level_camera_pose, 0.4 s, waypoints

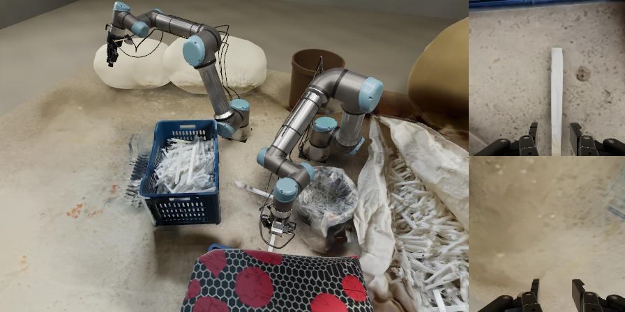R -707 674 1371, -47 87 -15, 47 10 -87, 42. L 176 995 503, 1 100 0, -95 1 31, 41. Camera 1066, 0 72 69, 100 0 0
R323668593453587485547510413042 L544749376501600500405501531041

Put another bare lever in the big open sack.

R323668593453587485548510413042 L543750376501600500405501531041
